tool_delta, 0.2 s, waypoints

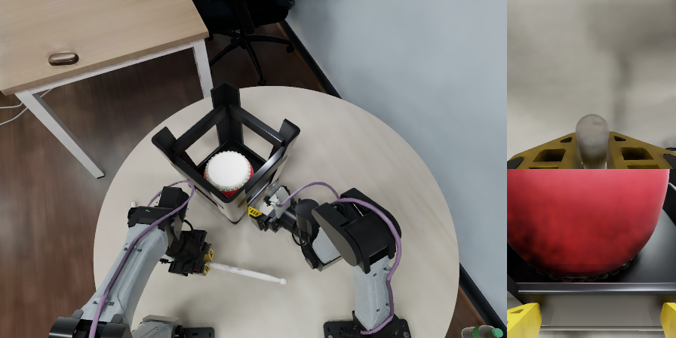R 0 845 384, -72 25 64, 66 -1 75, 71. L -133 797 198, 37 92 -9, 23 0 97, 13. Camera 889, -2 87 50, 100 2 0

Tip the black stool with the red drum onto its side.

R505503520500500501501 L499501502500500500487
